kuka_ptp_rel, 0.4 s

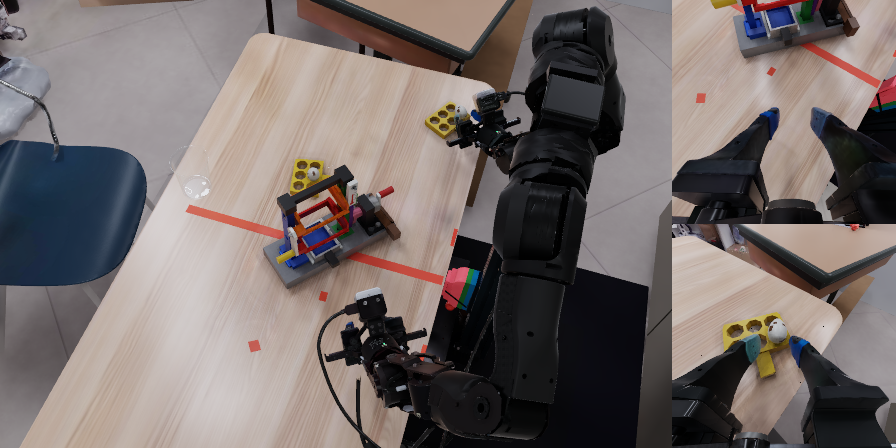R joints -26 17 1 59 54 -19 39, 130 -388 34, 58 -72 -37, -77 -64 3, 35. L joints 11 -65 41 88 -27 -22 -13, 196 175 93, 42 -64 -64, -84 -55 0, 35. Camera 99 646 1151, 16 -52 -84, -95 -30 0

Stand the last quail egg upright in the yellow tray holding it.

R: PTP_REL {A1 3.72, A2 0.84, A3 -0.13, A4 -4.90, A5 0.09, A6 1.66, A7 -0.23}
R: GRIP(30.7)
L: GRIP(35.9)
